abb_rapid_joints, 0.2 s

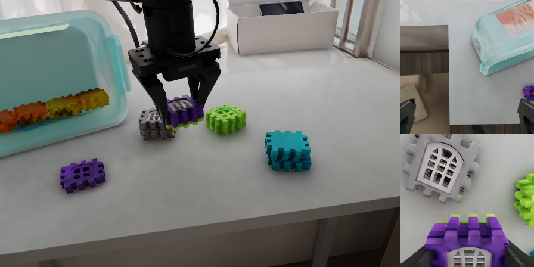R joints 49 127 101 -63 4 30, 290 4 59, 6 -4 -100, 32 -95 6, 46. L joints 14 74 90 -79 5 11, 272 363 313, 47 3 -88, 3 -100 -1, 90. Camera -101 6 251, 86 -6 -51, -9 -99 -4
T_ROB_R: MoveAbsJ [48.6,127.4,100.6,-62.8,3.8,30.1], vmax, fine, tool0;
T_ROB_R: g_MoveTo 45.8;
T_ROB_L: MoveAbsJ [13.6,74.0,90.0,-78.7,4.9,10.9], vmax, fine, tool0;
T_ROB_L: g_MoveTo 89.6;

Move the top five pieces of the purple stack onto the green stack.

T_ROB_R: MoveAbsJ [42.6,121.7,94.8,-58.9,2.0,19.2], vmax, fine, tool0;
T_ROB_R: g_MoveTo 35.4;
